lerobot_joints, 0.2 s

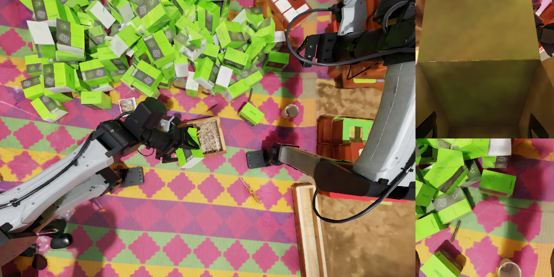R joints -13 78 97 -82 -7 -11, 282 -356 299, 47 1 -88, -1 -100 -1, 98. L joints -52 70 43 -32 52 -79, 65 18 153, -41 -74 -53, 39 -67 63, 68. Camera 52 -1 720, 8 -8 -99, -13 -99 7
{"right_j1.pos": -13.2, "right_j2.pos": 77.6, "right_j3.pos": 97.4, "right_j4.pos": -82.2, "right_j5.pos": -6.8, "right_j6.pos": -11.0, "right_grip.pos": 100, "left_j1.pos": -51.6, "left_j2.pos": 70.4, "left_j3.pos": 43.0, "left_j4.pos": -31.6, "left_j5.pos": 51.6, "left_j6.pos": -79.4, "left_grip.pos": 70}

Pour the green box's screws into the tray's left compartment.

{"right_j1.pos": -13.2, "right_j2.pos": 77.6, "right_j3.pos": 97.4, "right_j4.pos": -82.2, "right_j5.pos": -6.8, "right_j6.pos": -11.0, "right_grip.pos": 100, "left_j1.pos": -59.2, "left_j2.pos": 64.6, "left_j3.pos": 40.5, "left_j4.pos": -28.2, "left_j5.pos": 33.8, "left_j6.pos": -79.3, "left_grip.pos": 67}
